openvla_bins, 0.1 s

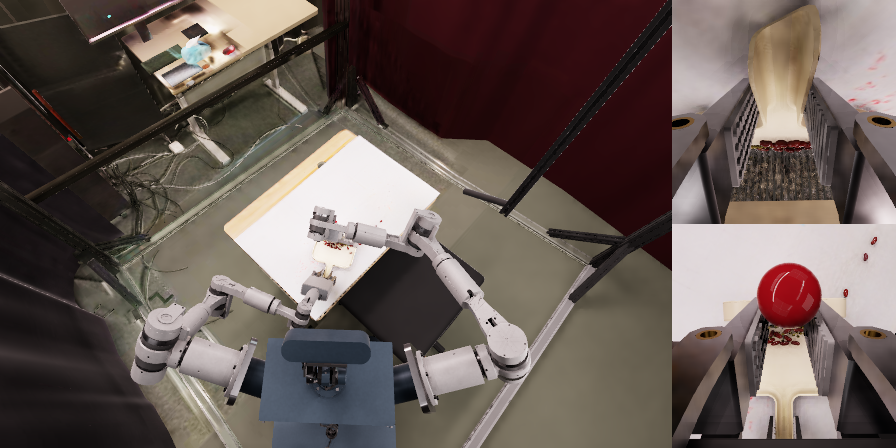R -7 16 1308, 16 -6 99, 96 24 -14, 21. L -38 198 1417, 19 -20 96, -96 -24 14, 25. Camera 1373, -1 -46 -89

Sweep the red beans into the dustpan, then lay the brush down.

128 131 126 126 128 128 0 128 128 128 128 128 128 0
